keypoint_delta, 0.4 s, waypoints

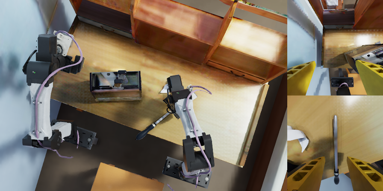R 142 1448 210, 0 100 -1, 62 -1 -79, 50. L -286 1181 366, 14 87 47, 95 1 -31, 94. Camera 1507, 0 98 18, 100 0 0

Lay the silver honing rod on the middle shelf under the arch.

R402499420495499504502500498 L500500500
